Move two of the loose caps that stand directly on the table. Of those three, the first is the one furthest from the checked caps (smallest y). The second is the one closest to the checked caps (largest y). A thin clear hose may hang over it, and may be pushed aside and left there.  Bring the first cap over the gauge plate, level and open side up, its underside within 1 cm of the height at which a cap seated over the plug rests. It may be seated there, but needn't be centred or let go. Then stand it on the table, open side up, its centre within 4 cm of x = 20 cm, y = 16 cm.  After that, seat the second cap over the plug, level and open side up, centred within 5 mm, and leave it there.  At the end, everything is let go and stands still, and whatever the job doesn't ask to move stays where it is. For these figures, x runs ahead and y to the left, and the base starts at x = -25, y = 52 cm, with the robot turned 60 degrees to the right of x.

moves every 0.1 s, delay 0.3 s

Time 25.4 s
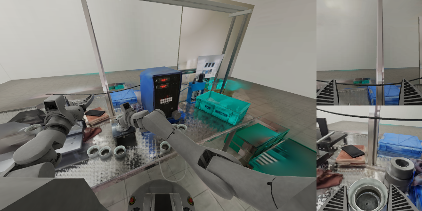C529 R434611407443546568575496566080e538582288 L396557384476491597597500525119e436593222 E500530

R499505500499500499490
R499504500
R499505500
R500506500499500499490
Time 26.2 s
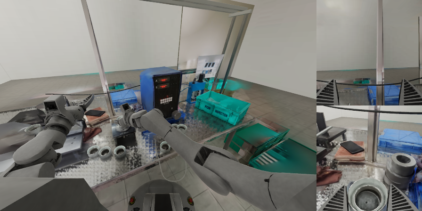C529 R432615407444549566575497566080e536580290 L396557384476491597597500525119e436593222 E500530

R501505501
R500508500499501501490
R501507500
R500506500499501501490
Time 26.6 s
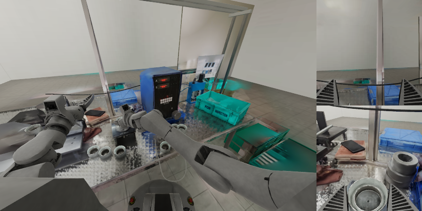C529 R433617408444549567576497565080e537580290 L396557384476491597597500525119e436593222 E500530

R499506500
R499506499499501502490
R499506499
R500507500e504501501
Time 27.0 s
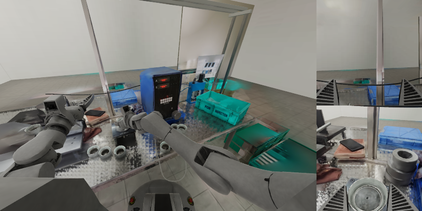C529 R433619408444549567576498565080e537581290 L396557384476491597597500525119e436593222 E500530

R500506499499501501490e505501502
R502505502
R501505502500501501490
R501505501
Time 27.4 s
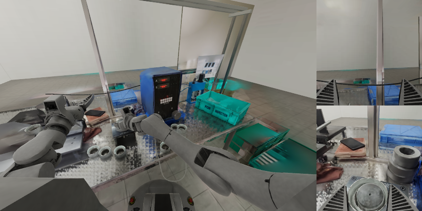C529 R432622407444550566577501564080e537581289 L396557384476491597597500525119e436593222 E500530

R500503500
R500503499
R500502499
R500502499
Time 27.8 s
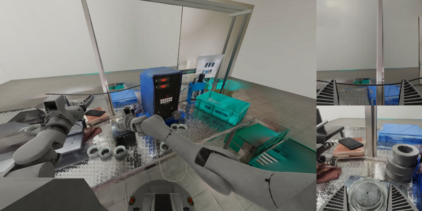C529 R433622408444549567577501563080e538581289 L396557384476491597597500525119e436593222 E500530

R500502499
R500502499
R500502499
R500502499
R500502499
R500502499
R500502499
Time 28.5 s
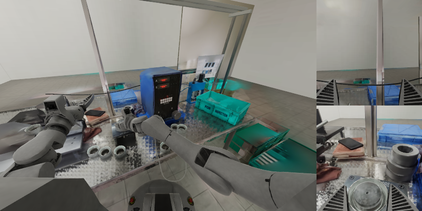C529 R433622408444549567577502563080e538581289 L396557384476491597597500525119e436593222 E500530

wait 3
R501491499501500501490
R501480499503501503490
R501470500504501504490
R502467501504500504490
R506464497503500502490
R511463493
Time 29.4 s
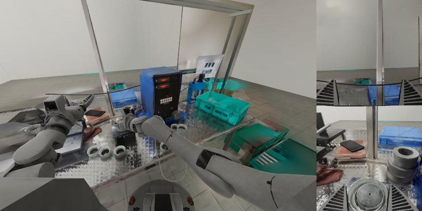C529 R433616407443545569577502563080e540583288 L396557384476491597597500525119e436593222 E500530

R518476484500500499490
R523491477
R527500474499501498490
R519500484
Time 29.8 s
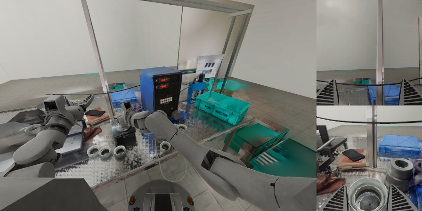C529 R436605403442543569577501564080e543585286 L396557384476491597597500525119e436593222 E500530

R518500484
R523501479499500499490
R527504475
R519502484
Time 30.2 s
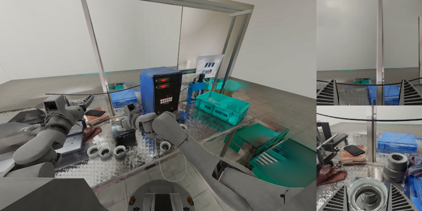C529 R444606394443545569577501564080e549589281 L396557384476491597597500525119e436593222 E500530

R516511487500501499490
R518519486
R520524483500501499490
R512514490
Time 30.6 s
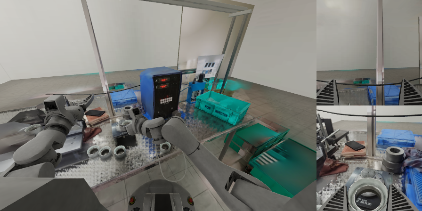C529 R451609385444548567577500564080e555593275 L396557384476491597597500525119e436593222 E500530

R505517496
R502525500
R505534500
R504520501
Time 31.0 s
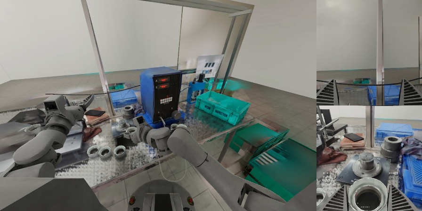C529 R456620380444548567577500564080e561595268 L396557384476491597597500525119e436593222 E500530

R502520502
R500523503
R502525503
R502511503
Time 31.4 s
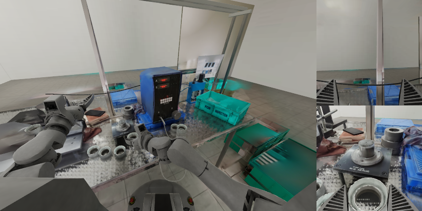C529 R457632379444549567577500564080e564596265 L396557384476491597597500525119e436593222 E500530

R501507503
R499509503
R500510503
R500507503
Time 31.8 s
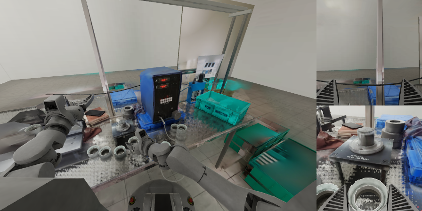C529 R457639379445549567577500564080e565596264 L396557384476491597597500525119e436593222 E500530

R500503503
R500502503
R499502503
R499502503
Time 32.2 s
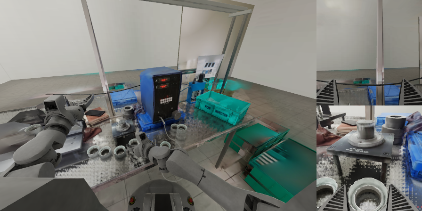C529 R457644379445549567577500564080e565597263 L396557384476491597597500525119e436593222 E500530

R499502503
R500502502
R500502501
hold
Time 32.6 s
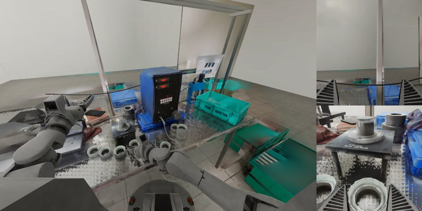C529 R457645380444548568577500563080e565597263 L396557384476491597597500525119e436593222 E500530

hold
hold
hold
hold
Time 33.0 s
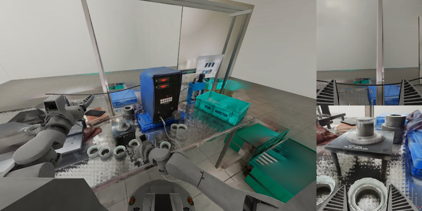C529 R457645380444548568577500563080e565597263 L396557384476491597597500525119e436593222 E500530

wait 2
R501501500499500499516 L500500500501499500483
R501501500499500499516 L500500500501499500483
R501502500500500500515 L499501500500500500493
R500497503
R500497502
R500497502
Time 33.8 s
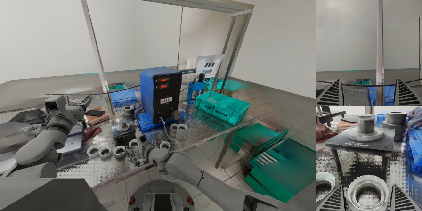C529 R457646380444549568577500564094e565597263 L396557384475491596597500525101e436593222 E500530

R500497502
R502485500
R503474498
R506467497 L510505498498503499500
R507464495 L520510497497505499500
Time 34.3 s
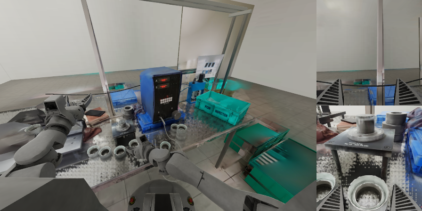C529 R457645379444548568577500564094e565597263 L396557384475491596597500525101e436593222 E500530

R507468496 L521510496497505500500
R507470496 L526512495497507499500
R509469497 L532515494496509499500
R510467497 L535517494495509499500
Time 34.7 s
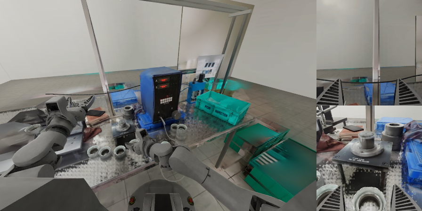C529 R459632377444548568577500564094e567597263 L401560383480494598598500520101e436592219 E500530

R507478498 L524511496496506500500
R512482500 L524511496497506500500
R520480502 L531514495496508500500
R524476504e505499502 L535516493495509500500
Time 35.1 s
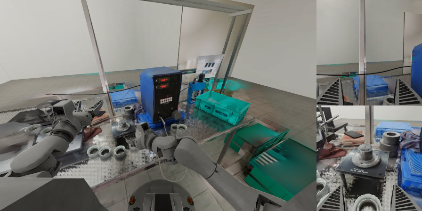C529 R462620376444548568577500564094e568596263 L414566381492500600600500508101e435589214 E500530

R517484502e502499502 L524511495497507500500
R518490502 L525511495497507500500
R525492506 L530514495496508500500
R531492509 L535516494495509500500
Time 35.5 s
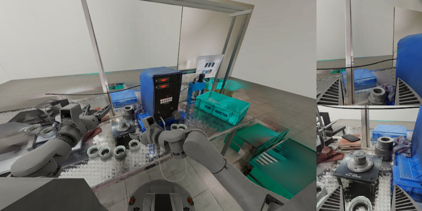C529 R469613377444548568577500563094e571596264 L424570379501505600600500499101e433587211 E500530

R522495505 L525512495496507500500
R522498506 L525512495497507501500
R527499508 L530515494496508501500
R531498511e526492505 L533518494495509501500
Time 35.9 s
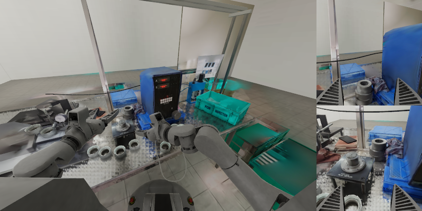C529 R479610379444548568577500563094e576595264 L435576377512510599599499488101e430586209 E500530

R521498507e520493505 L523514496496507501500
R523497509 L523514495497507501500
R528496512 L528518494496508501500
R532498513 L532520494495509502500
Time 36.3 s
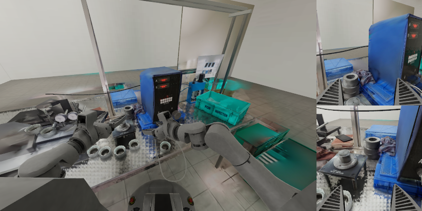C529 R490611382444548568577500564094e585593265 L447582375524516596597500476101e426584209 E500530

R522499508 L522515496497507502500
R522499507 L521515496497507502500
R526498509 L527517496496508502500
R532499512 L530520495496509502500
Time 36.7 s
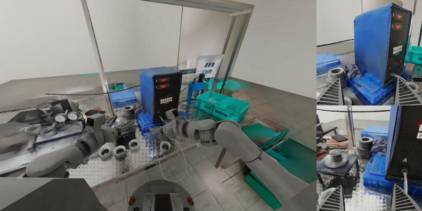C529 R499610386444548568577500564094e591590265 L457589372533522592594499467101e423583210 E500530

R522499508 L520514497497506502500
R522499508 L520514498497506502500
R526497509 L526518497497509503500
R532498512 L529522496496510503500
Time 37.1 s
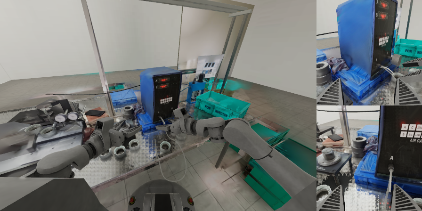C529 R510610389444548568577500564094e598587264 L468596370543528586590499456101e418583214 E500530

R522499508 L520515497498506502500
R522499508 L519515498498506503500
R525497509 L525519497497509503500
R530498511 L528522496496510504500
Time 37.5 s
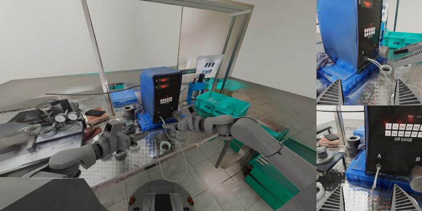C529 R520610393444548568577500564094e603584263 L478604368551533579584499446101e414583219 E500530

R520499507 L518515498498506503500
R519498507 L518514498498506503500
R521497508 L522517497498508503500
R523497509 L521517498498507503500
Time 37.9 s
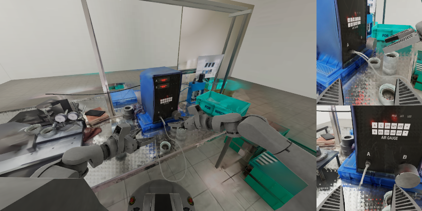C529 R528610395444548568577500564094e607581263 L486611366558538572578499438101e411584225 E500530

R514498506 L511509500499504502500
R511497505 L509507500499504502500
R511496505 L511509500499504502500
R512497506 L511509500499503502500
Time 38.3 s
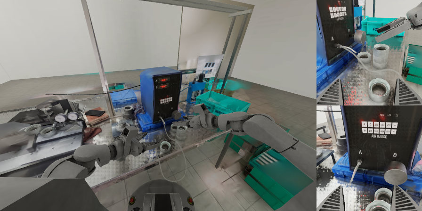C529 R535610398444548568577500564094e610579262 L494617365563542566572499431101e409584230 E500530

R510497505 L508507500500503502500
R508497504 L506505500
R507497504 L506503501500502501500
R507497504 L506502501
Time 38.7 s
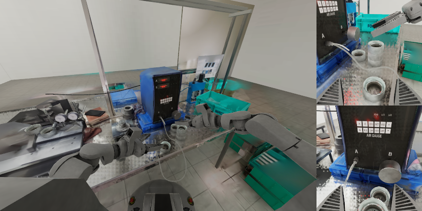C529 R539610399444548567577500564094e611578262 L498621364565545562569499428101e408584234 E500530

R507496504 L505503501500502501500
R506496504 L505504500
R506496504 L505503500500502501500
R505496504 L504502500
